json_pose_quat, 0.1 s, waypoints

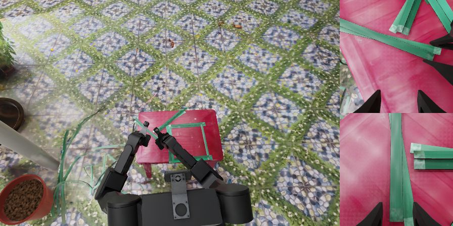R 477 74 35, 51 40 -76, 62 -78 1, 30. L 459 151 116, 43 -24 -87, -50 -86 -1, 35. Camera -86 28 1245, 53 -3 -85, -9 -100 -2
{"right": {"position": [0.477, 0.074, 0.035], "rotation": [0.109, -0.886, -0.312, -0.326], "gripper": 0.030}, "left": {"position": [0.459, 0.151, 0.116], "rotation": [0.061, 0.933, -0.253, 0.249], "gripper": 0.035}}

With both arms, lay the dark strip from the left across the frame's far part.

{"right": {"position": [0.476, 0.075, 0.029], "rotation": [0.109, -0.887, -0.310, -0.325]}, "left": {"position": [0.458, 0.150, 0.115], "gripper": 0.036}}
